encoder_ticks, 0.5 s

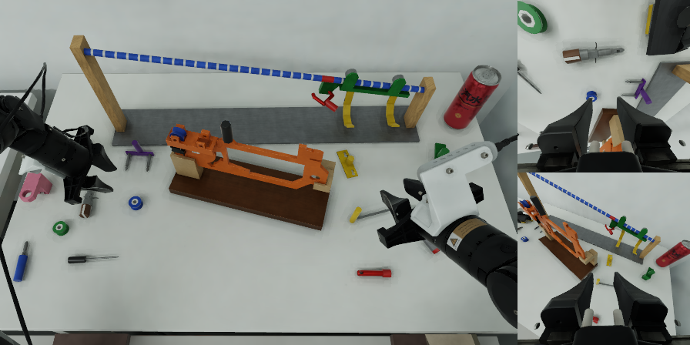R joints 21 49 -31 -2 23 -6, 249 -201 204, 76 26 -60, 41 -91 12, 31. L joints 12 106 -67 -25 57 -66, 350 299 68, 10 -31 -94, 99 1 10, 37. Camera -4 -7 705, 50 2 -87, 1 -100 -1
2284,2602,1700,2028,2311,1980,31,2179,3248,1281,1765,2692,1302,37

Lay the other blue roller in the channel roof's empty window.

2284,2602,1700,2028,2311,1980,30,2174,3256,1302,1739,2743,1307,38
